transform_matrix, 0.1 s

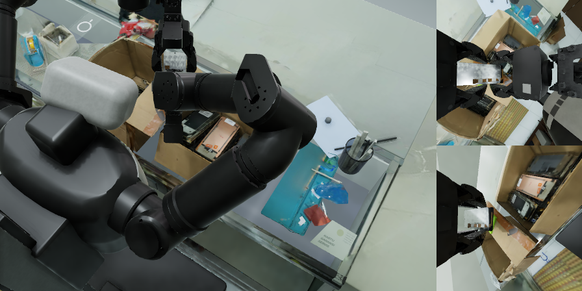R 391 49 270, 48 44 -76, -57 81 10, 64. L 405 56 290, -24 -8 -97, -57 82 7, 62. Camera -163 -460 1216, 42 27 -87, 54 -84 0
right matrix: -0.660 -0.574 0.485 0.391 -0.387 0.813 0.436 0.049 -0.644 0.100 -0.758 0.270; gripper: 0.064
left matrix: -0.786 -0.568 -0.244 0.405 -0.567 0.820 -0.081 0.056 0.246 0.075 -0.966 0.290; gripper: 0.062

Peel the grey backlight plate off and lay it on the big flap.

right matrix: -0.660 -0.574 0.485 0.391 -0.387 0.813 0.435 0.049 -0.644 0.099 -0.759 0.270; gripper: 0.052
left matrix: -0.806 -0.555 -0.209 0.405 -0.538 0.832 -0.133 0.056 0.247 0.005 -0.969 0.293; gripper: 0.055
